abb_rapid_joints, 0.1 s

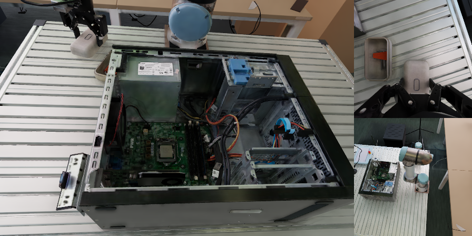R joints -9 -94 144 -140 -90 -260, 84 -340 34, 0 0 -100, -33 -95 0, 76. Camera 735 -123 484, -59 11 -80, 5 99 10
MoveAbsJ [-8.7,-94.1,143.8,-140.0,-89.6,-259.6], vmax, fine, tool0;
g_MoveTo 75.7;

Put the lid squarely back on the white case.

MoveAbsJ [-5.9,-104.4,139.5,-125.5,-89.6,-256.8], vmax, fine, tool0;
g_MoveTo 65.3;
